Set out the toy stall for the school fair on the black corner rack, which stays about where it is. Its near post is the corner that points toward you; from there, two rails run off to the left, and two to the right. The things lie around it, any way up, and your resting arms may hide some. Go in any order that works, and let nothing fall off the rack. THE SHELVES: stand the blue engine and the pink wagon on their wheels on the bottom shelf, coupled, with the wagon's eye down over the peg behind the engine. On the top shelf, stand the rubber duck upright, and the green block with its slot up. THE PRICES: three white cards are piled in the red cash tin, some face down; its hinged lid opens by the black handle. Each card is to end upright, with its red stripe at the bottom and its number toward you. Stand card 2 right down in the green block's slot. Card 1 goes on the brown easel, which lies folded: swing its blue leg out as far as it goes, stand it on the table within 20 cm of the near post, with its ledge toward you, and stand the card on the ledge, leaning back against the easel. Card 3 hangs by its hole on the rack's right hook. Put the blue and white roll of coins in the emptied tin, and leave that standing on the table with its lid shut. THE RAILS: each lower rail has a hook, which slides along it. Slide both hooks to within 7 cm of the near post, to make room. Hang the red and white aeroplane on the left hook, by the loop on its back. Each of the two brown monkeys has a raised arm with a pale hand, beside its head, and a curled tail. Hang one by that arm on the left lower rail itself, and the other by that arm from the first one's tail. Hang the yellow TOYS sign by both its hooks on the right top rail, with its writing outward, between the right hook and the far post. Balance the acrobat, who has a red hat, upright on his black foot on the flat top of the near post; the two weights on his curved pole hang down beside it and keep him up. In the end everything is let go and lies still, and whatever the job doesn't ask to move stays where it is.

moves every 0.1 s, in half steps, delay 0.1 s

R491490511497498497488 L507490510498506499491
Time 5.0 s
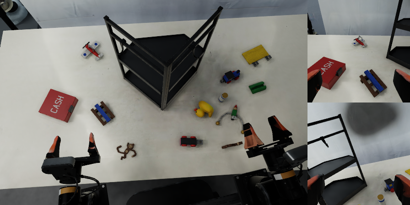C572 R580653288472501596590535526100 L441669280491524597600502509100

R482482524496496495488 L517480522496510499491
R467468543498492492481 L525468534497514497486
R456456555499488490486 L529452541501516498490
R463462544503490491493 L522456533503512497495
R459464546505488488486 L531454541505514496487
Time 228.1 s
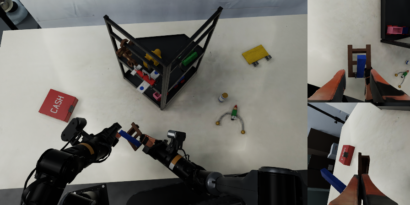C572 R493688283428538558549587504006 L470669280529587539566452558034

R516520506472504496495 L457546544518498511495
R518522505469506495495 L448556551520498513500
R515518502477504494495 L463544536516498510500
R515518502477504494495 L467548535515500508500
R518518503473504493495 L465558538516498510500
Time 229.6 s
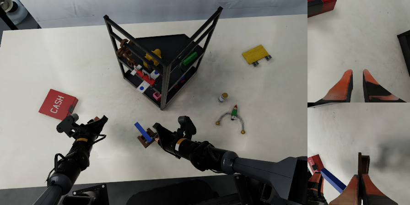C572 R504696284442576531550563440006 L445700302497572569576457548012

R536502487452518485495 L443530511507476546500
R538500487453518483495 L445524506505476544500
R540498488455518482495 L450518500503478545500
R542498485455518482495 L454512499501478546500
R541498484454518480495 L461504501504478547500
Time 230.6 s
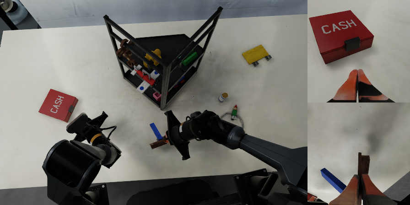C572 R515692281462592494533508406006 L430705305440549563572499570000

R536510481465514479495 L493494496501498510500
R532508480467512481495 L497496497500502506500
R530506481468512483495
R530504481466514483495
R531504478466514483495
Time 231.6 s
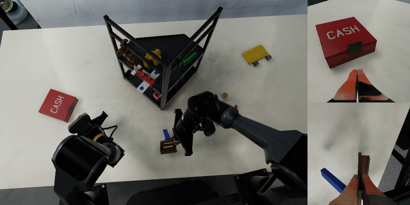C572 R522693278474591468515471405006 L430704305438547563571502570000

R513504488490500495495
R513504488490500495495
R513504488490500495495
R510502491493500496495
R507502494495500497495
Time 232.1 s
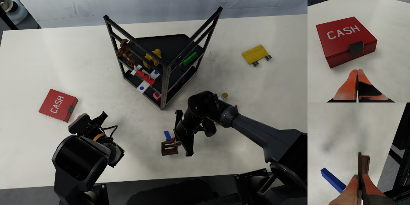C572 R523693277475591466514468406006 L430704305437547563571502570000

R503500497
hold
hold
hold
hold
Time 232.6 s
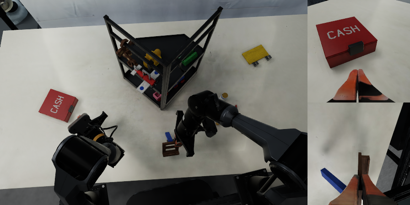C572 R523693277476590464514467407006 L430704305437547563571502570000

R498506501500504500495
R498510501
R498516501
R500522500
R500520500
R501520502
R501520502
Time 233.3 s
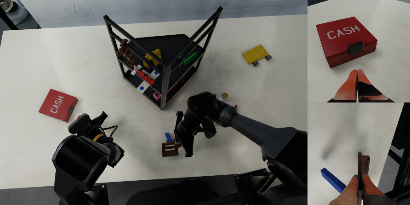C572 R523695276476590464511466407006 L430704305437547563571502570000

R501518502
R500518500
R500520500
R502520499
R502514499
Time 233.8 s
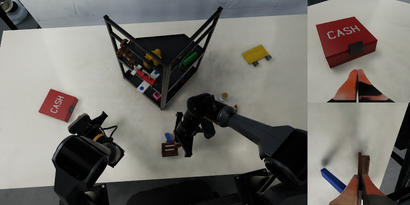C572 R523698277476590464511466407006 L430704305437547563571502570000

R502510499
R500506500
R500506500
R500506500
R500504500
hold
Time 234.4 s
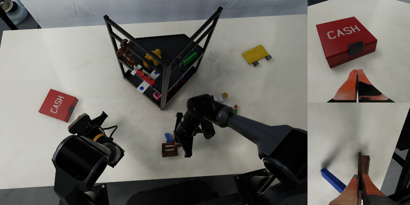C572 R523699277475590465511466407006 L430704305437547563571502570000

hold
hold
R500502500502500499516
R500500500502500499516
R499500498502500499512
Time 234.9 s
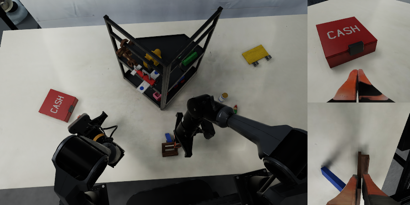C572 R523700277475590465511467406020 L430704305437547563571502570000

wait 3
R504486505
R507474510
R511452517498500501500
R516434526
R515446523
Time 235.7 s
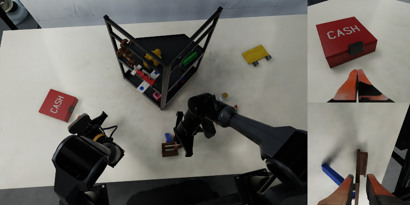C572 R523694278474590465512467406021 L430704305437547563571502570000

R512468513
R510488505
R507494504
R506494507
R506494507
R504494505
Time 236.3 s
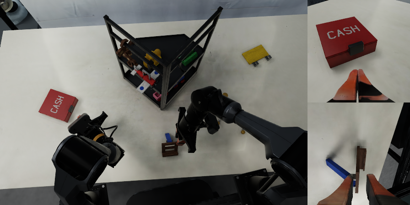C572 R525691280475590464512466407021 L430704305437547563571502570000

R501496504
hold
hold
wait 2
L487512512502500501500
L475524522
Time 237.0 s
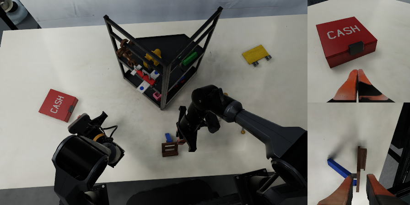C572 R525690280475590464512466407021 L430705305438546563572502570000

L469528528503498503500
L469526528
L477518528
L483512526
L485506525
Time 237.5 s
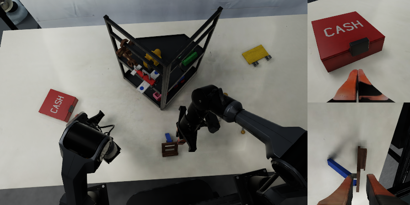C572 R525690280475590464512466407021 L424711308437546562572504570000

L484502524
L484498524
L484496524
L487496520
L489496518
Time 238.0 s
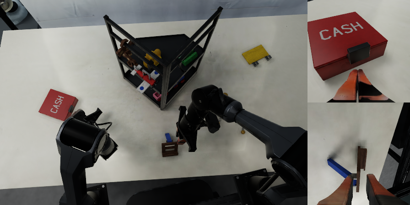C572 R525690280475590464512466407021 L421712311437546563571503570000

L492494515502500501500
L495492512
L497490509503502503500
L497486509
L497478509
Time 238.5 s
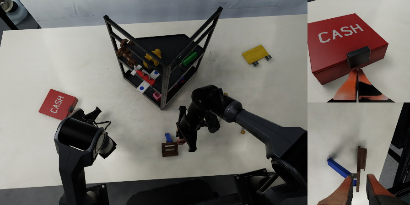C572 R525690280475590464512466407021 L421711312437545563572503570000

L496472507505502503500
L492460507506504505500
L488452508507504504500
L476436509509506508500
L464424513511506509500
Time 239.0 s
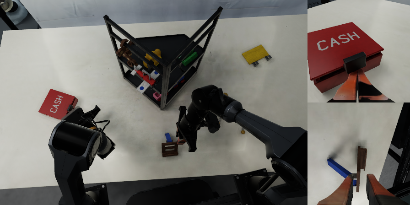C572 R525690280475590464512466407021 L420705313438543566574502567000

L458414515512504511500
L457410515512504511500
L455410518512502513500
L453414518512502511500
L448424520512502511500
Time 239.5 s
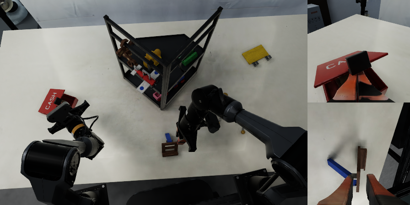C572 R525690280475590464512466407021 L412690315437534570575503566000

L440428522514500511500
L431436529514500511500
L428440532514500511500
L449456526511500507500
L453464525510502505500
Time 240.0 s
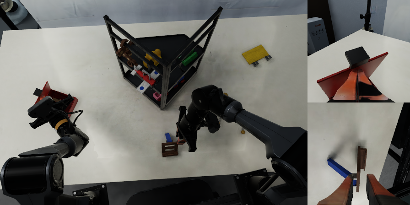C572 R525690280475590464512466407021 L399681319435526572575504566000

L452470523510500505500
L454474522510500505500
L460480520508500506500
L465484517507500504500
L473484514507500504500
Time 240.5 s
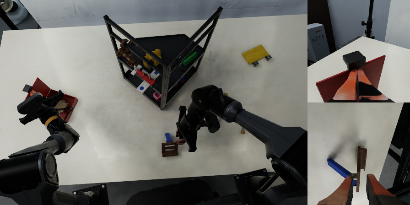C572 R525690280475590464512466407021 L393679322436522573576504565000

L474484512507498504500
L474484512507498504500
L474484512507498504500
L474484512507498504500
L474484512507498504500
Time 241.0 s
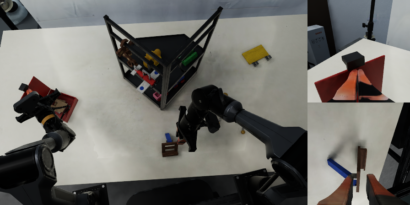C572 R525690280475590464512466407021 L389679323436521574576503565000

L472484511507498504500
L478484509507500504500
L483484507507500504500
L487484506505498503500
L489484505
